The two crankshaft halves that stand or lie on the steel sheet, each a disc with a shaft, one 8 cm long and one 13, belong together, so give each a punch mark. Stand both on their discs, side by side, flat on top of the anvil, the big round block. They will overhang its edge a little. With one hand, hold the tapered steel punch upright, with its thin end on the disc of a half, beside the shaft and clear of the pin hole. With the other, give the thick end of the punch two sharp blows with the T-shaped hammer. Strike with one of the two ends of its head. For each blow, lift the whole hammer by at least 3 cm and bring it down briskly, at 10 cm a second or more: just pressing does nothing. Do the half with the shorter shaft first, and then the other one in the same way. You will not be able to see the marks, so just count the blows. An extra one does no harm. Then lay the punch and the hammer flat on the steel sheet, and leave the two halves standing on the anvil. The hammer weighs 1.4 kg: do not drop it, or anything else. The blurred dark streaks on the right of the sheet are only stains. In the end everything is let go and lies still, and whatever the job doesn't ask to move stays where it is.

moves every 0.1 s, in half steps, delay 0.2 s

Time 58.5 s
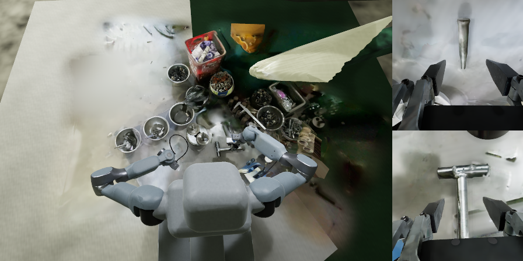C570 R562843342468595496492502600060e634728279 L444845315484598514434500425059e385730264

done
